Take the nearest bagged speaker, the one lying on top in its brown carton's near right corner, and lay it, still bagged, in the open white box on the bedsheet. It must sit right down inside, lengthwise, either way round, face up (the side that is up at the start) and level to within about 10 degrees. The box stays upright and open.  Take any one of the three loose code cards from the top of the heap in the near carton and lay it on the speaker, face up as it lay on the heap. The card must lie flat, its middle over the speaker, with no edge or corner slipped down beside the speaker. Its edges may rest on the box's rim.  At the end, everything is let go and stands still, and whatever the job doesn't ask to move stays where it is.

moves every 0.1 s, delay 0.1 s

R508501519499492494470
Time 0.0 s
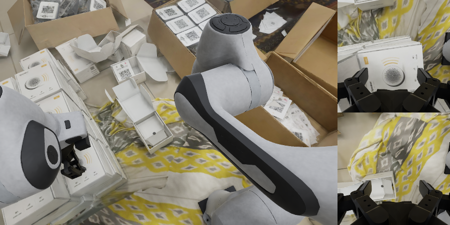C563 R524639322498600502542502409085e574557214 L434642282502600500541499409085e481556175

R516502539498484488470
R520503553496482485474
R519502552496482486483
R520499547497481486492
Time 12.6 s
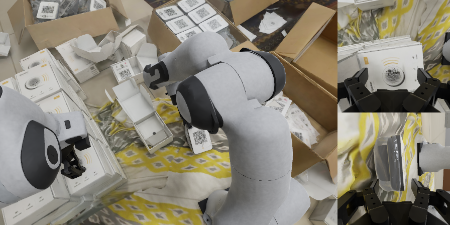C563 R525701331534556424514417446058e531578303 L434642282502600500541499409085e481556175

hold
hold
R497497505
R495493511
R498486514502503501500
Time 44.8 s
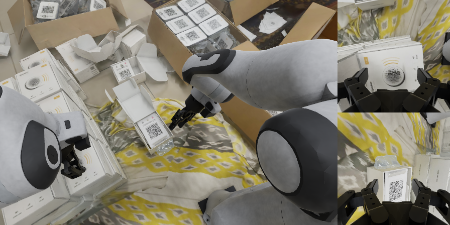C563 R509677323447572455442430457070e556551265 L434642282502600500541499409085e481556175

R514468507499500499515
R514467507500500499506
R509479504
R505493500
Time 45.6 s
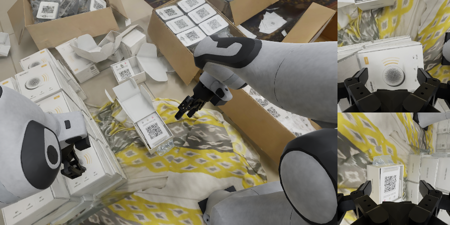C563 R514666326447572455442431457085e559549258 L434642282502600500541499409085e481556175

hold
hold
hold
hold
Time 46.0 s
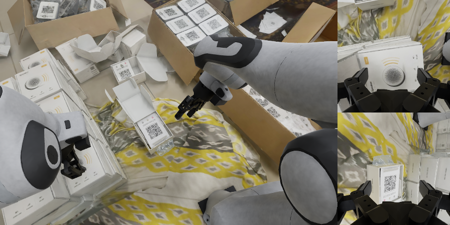C563 R514666326447572455442431457085e559549258 L434642282502600500541499409085e481556175

hold
hold
hold
hold
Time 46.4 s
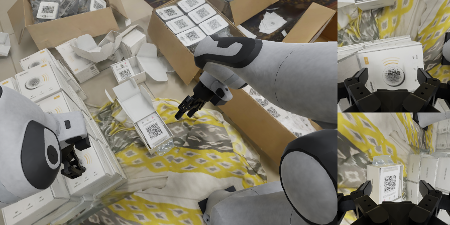C563 R514666326447572455442431457085e559549258 L434642282502600500541499409085e481556175

hold
hold
hold
hold
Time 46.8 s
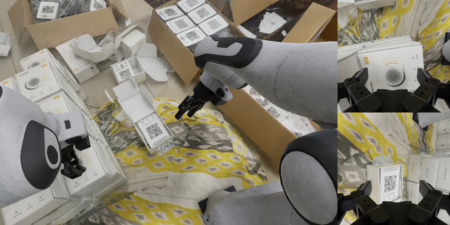C563 R514666326447572455442431457085e559549258 L434642282502600500541499409085e481556175

done
